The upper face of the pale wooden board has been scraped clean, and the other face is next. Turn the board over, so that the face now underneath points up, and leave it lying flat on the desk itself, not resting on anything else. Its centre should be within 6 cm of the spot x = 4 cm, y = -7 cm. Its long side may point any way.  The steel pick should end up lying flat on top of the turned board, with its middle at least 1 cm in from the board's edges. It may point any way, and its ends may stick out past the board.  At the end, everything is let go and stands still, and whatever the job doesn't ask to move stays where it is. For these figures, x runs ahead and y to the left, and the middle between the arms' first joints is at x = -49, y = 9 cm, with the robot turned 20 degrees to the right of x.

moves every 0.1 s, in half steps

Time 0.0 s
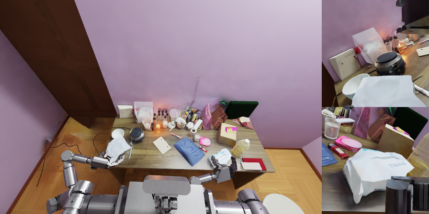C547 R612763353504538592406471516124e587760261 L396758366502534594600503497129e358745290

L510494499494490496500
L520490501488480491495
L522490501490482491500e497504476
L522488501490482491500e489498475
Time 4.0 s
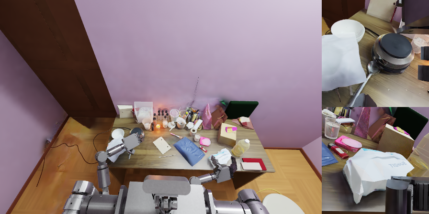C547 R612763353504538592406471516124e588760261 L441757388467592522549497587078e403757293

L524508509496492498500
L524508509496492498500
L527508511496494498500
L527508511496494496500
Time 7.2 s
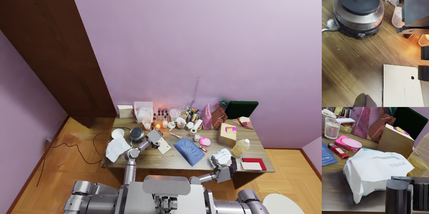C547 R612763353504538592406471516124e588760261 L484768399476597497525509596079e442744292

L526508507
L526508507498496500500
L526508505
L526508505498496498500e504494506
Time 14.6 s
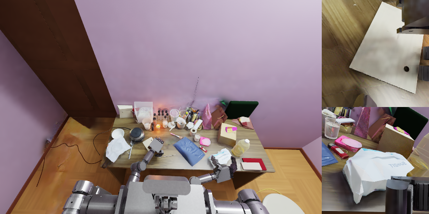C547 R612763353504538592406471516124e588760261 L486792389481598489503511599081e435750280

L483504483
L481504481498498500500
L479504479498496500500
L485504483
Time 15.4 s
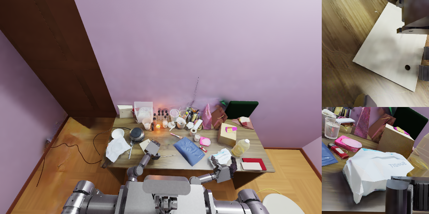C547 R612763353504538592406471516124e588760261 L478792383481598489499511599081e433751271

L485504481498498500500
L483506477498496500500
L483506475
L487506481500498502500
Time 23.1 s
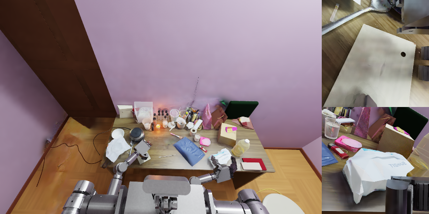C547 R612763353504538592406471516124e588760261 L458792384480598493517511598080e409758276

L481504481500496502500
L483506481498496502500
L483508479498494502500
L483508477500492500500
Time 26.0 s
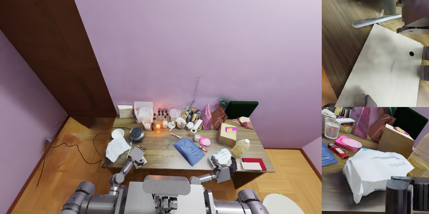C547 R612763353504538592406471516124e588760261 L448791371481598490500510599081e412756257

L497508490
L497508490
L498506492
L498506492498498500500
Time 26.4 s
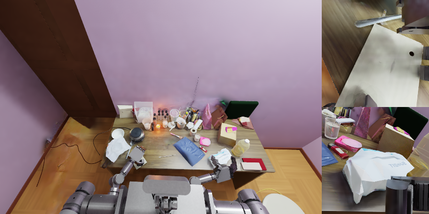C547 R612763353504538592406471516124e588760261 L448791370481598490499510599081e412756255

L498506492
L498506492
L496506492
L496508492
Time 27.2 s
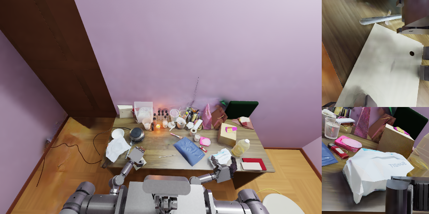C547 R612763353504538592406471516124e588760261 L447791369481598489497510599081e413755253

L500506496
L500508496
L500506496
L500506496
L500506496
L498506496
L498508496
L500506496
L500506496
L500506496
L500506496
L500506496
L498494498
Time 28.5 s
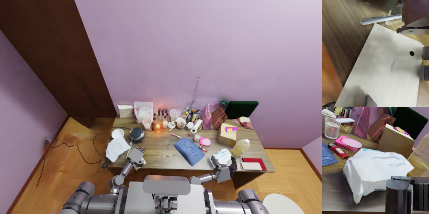C547 R612763353504538592406471516124e588760261 L446791368481598489497511599081e413755253

L496484500498498500500
L496478500
L496476502
L494474504
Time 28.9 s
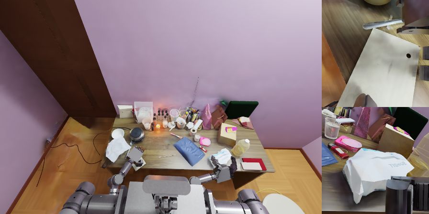C547 R612763353504538592406471516124e588760261 L445788368480597487497513599080e417754253

L496482502500498500500
L491492510500494500500e522496505
L485498519500492500500
L481498521500490500500
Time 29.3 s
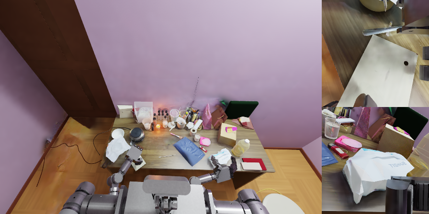C547 R612763353504538592406471516124e588760261 L443786371481597486493513599080e421754255

L481496521500490502500
L481496521500492502500
L481498521500492500500
L483498519500492500500
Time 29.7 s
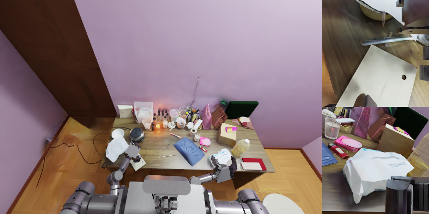C547 R612763353504538592406471516124e588760261 L439785375481597485486513598080e425754258

L485506517500492500500
L485514517500492500500
L485518515500492500500
L485518517500494500500
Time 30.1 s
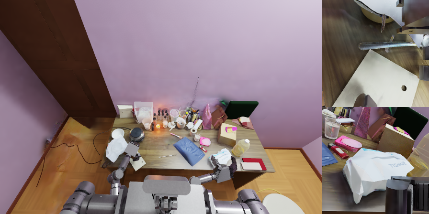C547 R612763353504538592406471516124e588760261 L436788378483597484481513597080e426754260

L489514513500496500500
L494512506
L498516502
L500516500
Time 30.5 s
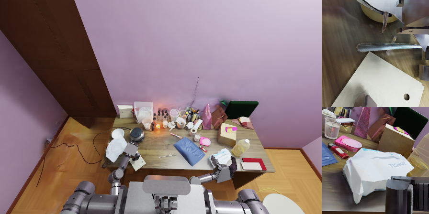C547 R612763353504538592406471516124e588760261 L434791380483597484479513597080e424755261

L500512500
L500510500
L500512498
L498510494
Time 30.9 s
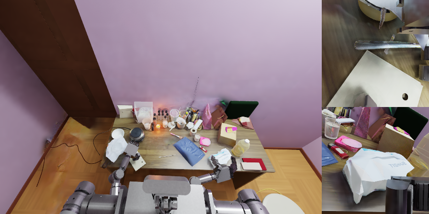C547 R612763353504538592406471516124e588760261 L434792381483597485479511597080e422755261

L496508492
L495506484
L495504478498502500500
L495506476498504500500
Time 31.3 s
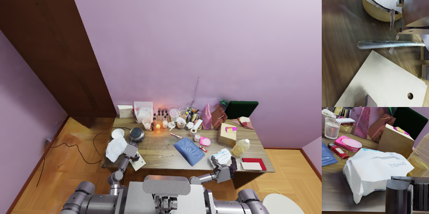C547 R612763353504538592406471516124e588760261 L434792378484598486480511597081e420755259

L499506478500506500500
L499506480
L499506480498504502500e493498486
L499506482498506502500
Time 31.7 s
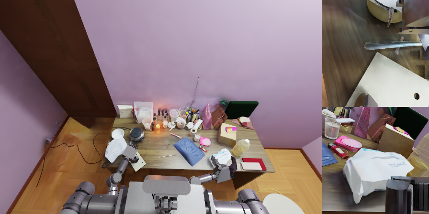C547 R612763353504538592406471516124e588760261 L433792375482598487482510598081e417755256

L501506484
L501506484498504498500
L501506486
L500500500500500500500
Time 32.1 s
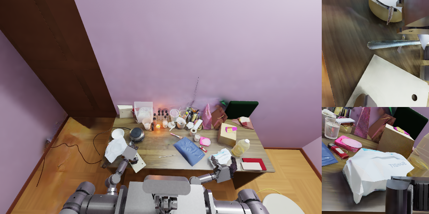C547 R612763353504538592406471516124e588760261 L433790374483598488484509598080e415756254

L500500500500500500500
L502524494
L500512502
L505518510
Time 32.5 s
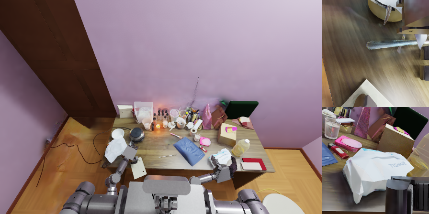C547 R612763353504538592406471516124e588760261 L433792374483598487484511598080e415756255

L502508508
hold
hold
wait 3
L500488500
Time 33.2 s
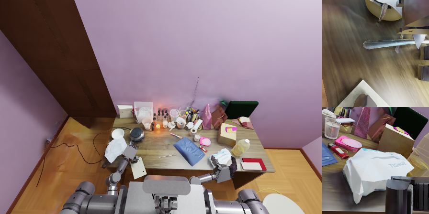C547 R612763353504538592406471516124e588760261 L433792375482597486485511598079e416756257

L502476498
L502472498
L502472498
L502476500
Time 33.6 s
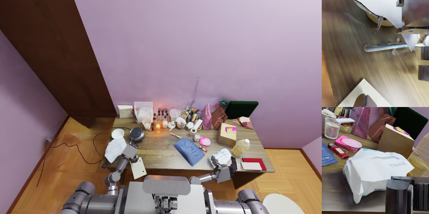C547 R612763353504538592406471516124e588760261 L434787374482597486485511598079e419755256

L510486492500506500500
L517494483498508500500
L519496479498508500500
L519496479500508500500
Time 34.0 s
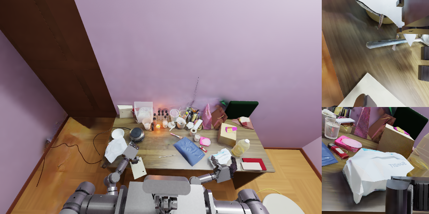C547 R612763353504538592406471516124e588760261 L436786371481597486489512599079e420755255

L519496481500508500500
L513498487500506500500
L511508489500504500500
L511518487500506500500
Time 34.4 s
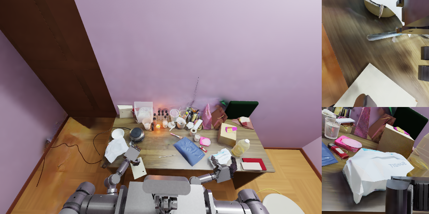C547 R612763353504538592406471516124e588760261 L439786368481597487494512599079e418754253

L511520487
L511518487498504500500e494498490
L510512492
L504510498
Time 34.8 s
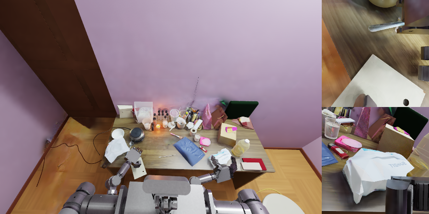C547 R612763353504538592406471516124e588760261 L441790366480597486496514599079e415754251

L500514500
L498514502
L500512502
L500510500
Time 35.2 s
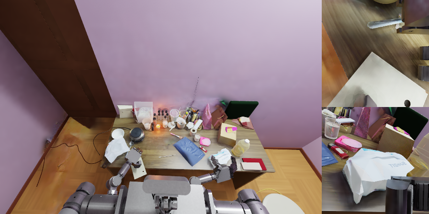C547 R612763353504538592406471516124e588760261 L442792367481597487496513599078e413755251

L500508500
L498508496
L494508492
L494506498
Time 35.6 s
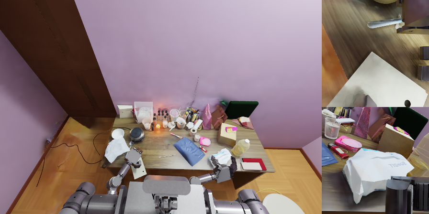C547 R612763353504538592406471516124e588760261 L442792366481598488497512599078e412755251

L496504506
L498504504
L496504504
L500500506
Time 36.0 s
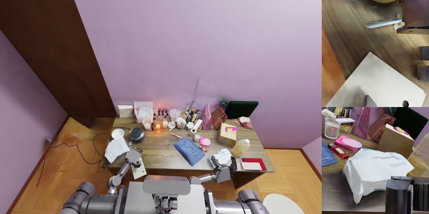C547 R612763353504538592406471516124e588760261 L442792367482598487497512599077e412755252

L500502506
L500502506
L498502506
L498502506
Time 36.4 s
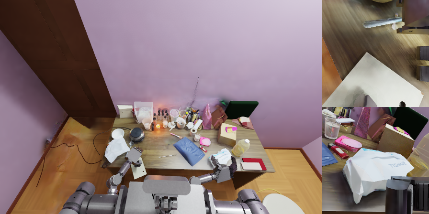C547 R612763353504538592406471516124e588760261 L442792369482598487497513599075e413755253

L500502506
L500502504
L498502504
L498502504
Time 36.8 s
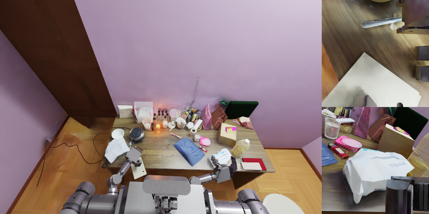C547 R612763353504538592406471516124e588760261 L443792369482598487497513599073e413756254

L500502504
L498502504
L498502506
L500502506500500500505
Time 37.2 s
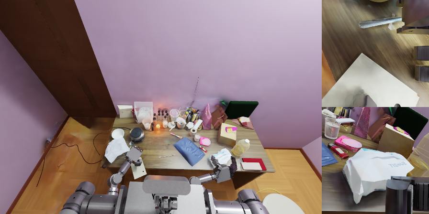C547 R612763353504538592406471516124e588760261 L443792370482598487497513599072e413756255

L498502506500500500505
L498502504500500502505
L498500502500500502505
L498500502500500502505
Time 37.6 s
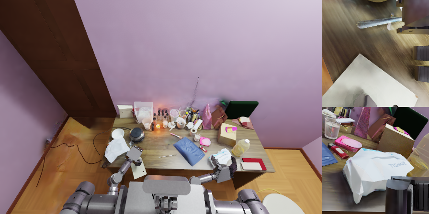C547 R612763353504538592406471516124e588760261 L443792371482598487497513599071e414756256

L498502500500500502505
L498502500500500500506
L498502500500500500506
L498502500500500502505
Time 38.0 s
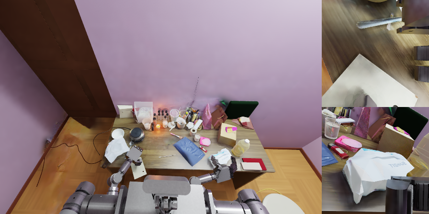C547 R612763353504538592406471516124e588760261 L443793371482598487497513599072e414756256

L498500500500500502505
L498500500500500500505
L498502500500500500505
L498502500500500502505
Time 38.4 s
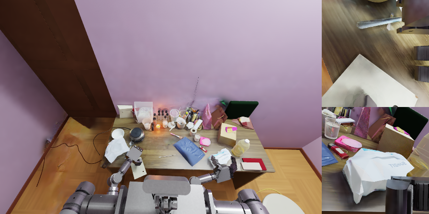C547 R612763353504538592406471516124e588760261 L443792371482598487497513599072e414756256

L498502500500500502505
L498502500500500500505
L498502500500500500505
L498500500500500502505
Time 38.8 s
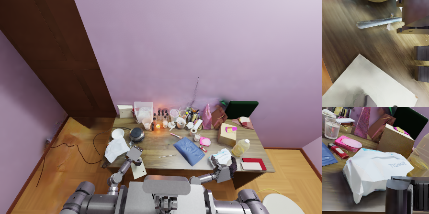C547 R612763353504538592406471516124e588760261 L443793371482598487497513599072e414756256

L498500500500500502505
L498502500500500502505
L498502500500500500505
L498502500500500500505
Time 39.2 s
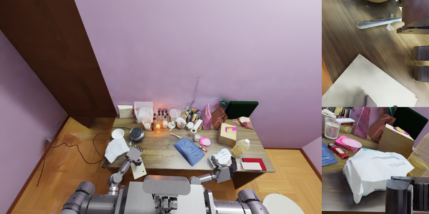C547 R612763353504538592406471516124e588760261 L443792371482598487497513599072e414756256

L498502500500500502505
L498502500500500502505
L498500500500500500505
L498500500500500500505
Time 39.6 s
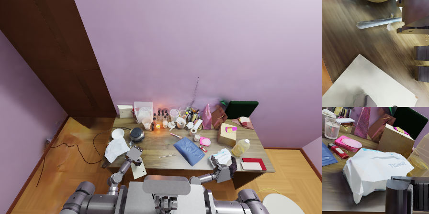C547 R612763353504538592406471516124e588760261 L443792371482598487497513599072e414756256

L498502500500500502505
L498502500500500502505
L500500502506500502505
L504498506512500503505
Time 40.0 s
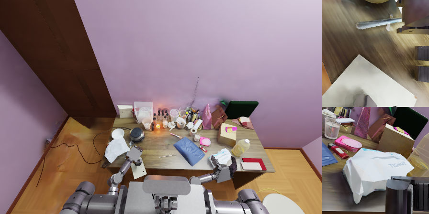C547 R612763353504538592406471516124e588760261 L443793372481598490497510599074e411756255

L504498504514500505505
L500498500514502505500
L498498496514502505500
L500496496516500505500
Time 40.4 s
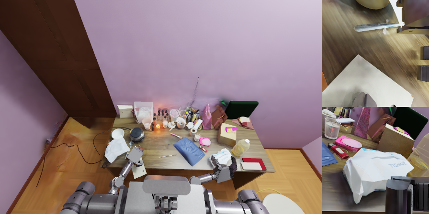C547 R612763353504538592406471516124e588760261 L443792372478598501497499600077e402756254

L506500502510500503500
L514502505
L512500507
L510502507
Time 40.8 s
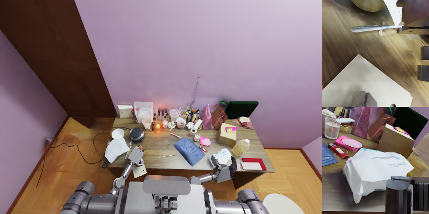C547 R612763353504538592406471516124e588760261 L445792373476597504497495600075e400756256

L512500507
L512498507
L508500506
L508502504
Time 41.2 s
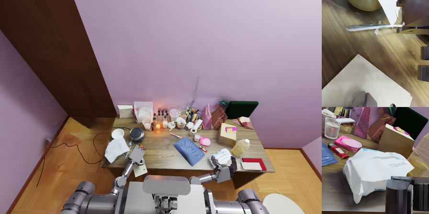C547 R612763353504538592406471516124e588760261 L446791374475597504496495600076e403757257

L508502504
L508500504
L506500504
L506502504
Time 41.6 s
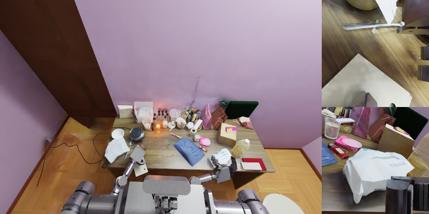C547 R612763353504538592406471516124e588760261 L447791375475597504496495600076e404757257

L506502502
L504500502
L504500502
L504502502
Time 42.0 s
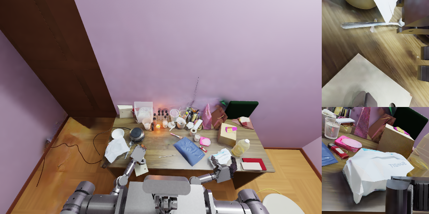C547 R612763353504538592406471516124e588760261 L448791376475597504496495600076e405757258

L504502502
L504502502
L504500502
L506500502
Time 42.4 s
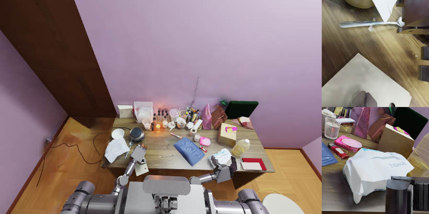C547 R612763353504538592406471516124e588760261 L449791376475597504496495600076e406757259

L506502502
L504500502
L504500502
L506502502
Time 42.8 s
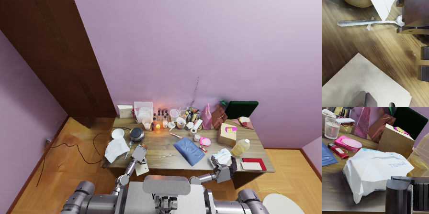C547 R612763353504538592406471516124e588760261 L450791377475597504496495600076e407757259

hold
hold
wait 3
L500488500
L500476500
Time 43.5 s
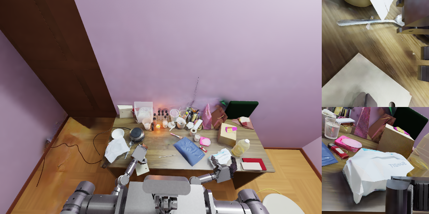C547 R612763353504538592406471516124e588760261 L451791376476597503497496600077e409757258

L500474498
L498476500
L503482490504496502500
L507486480508494502500
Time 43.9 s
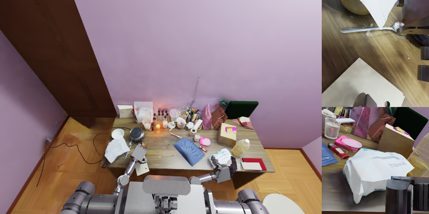C547 R612763353504538592406471516124e588760261 L451786375475597505495494600077e413755255

L507488474510494499500
L503490478508494502500
L505496478508494502495
L507500476510494501495
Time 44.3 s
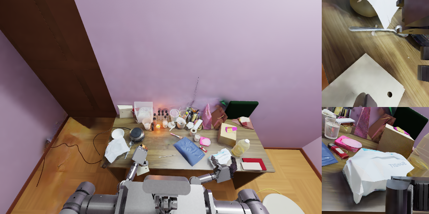C547 R612763353504538592406471516124e588760261 L452784370474596510491487599074e410754251

L507500474512494501500
L507500472512494501500
L507500472512494501500
L505500478508494502500
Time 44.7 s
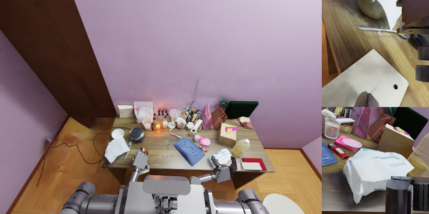C547 R612763353504538592406471516124e588760261 L454785364472595517486479597071e405753248

L505500480508494502500
L507500476510494501500
L507498472512494501500
L507498472512494501500
